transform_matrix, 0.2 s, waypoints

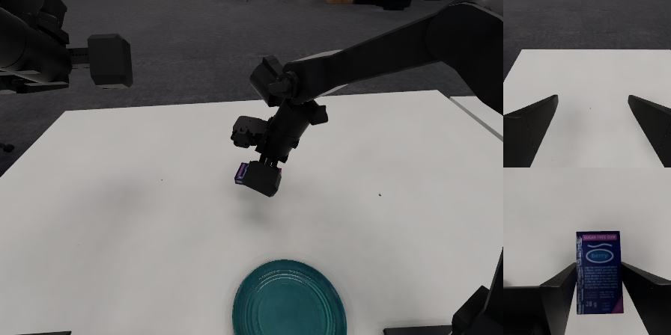R 344 -4 85, 13 38 -92, 95 -32 0, 47. L 354 253 301, 77 0 -64, 0 -100 -1, 86. Camera -32 8 460, 73 0 -69, -4 -100 -4
right matrix: 0.289 0.948 0.132 0.344 0.868 -0.318 0.381 -0.004 0.403 0.005 -0.915 0.085; gripper: 0.047
left matrix: 0.642 0.000 0.766 0.354 -0.005 -1.000 0.005 0.253 0.766 -0.007 -0.642 0.301; gripper: 0.086

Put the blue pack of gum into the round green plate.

right matrix: 0.031 0.999 0.018 0.255 0.917 -0.036 0.398 0.000 0.398 0.004 -0.917 0.084; gripper: 0.041
